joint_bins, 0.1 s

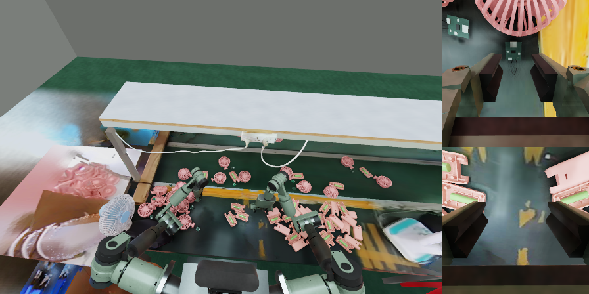R joints 147 -83 -102 -94 39 139 48, 400 -214 107, 0 1 -100, 0 -100 -1, 60. L joints 36 102 -68 -77 -22 122 -130, 487 186 44, 1 0 -100, 98 -18 1, 31. Camera -57 21 1251, 64 3 -77, 8 -100 2

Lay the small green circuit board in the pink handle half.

128 128 128 128 128 128 128 206 129 125 134 128 122 124 123 89
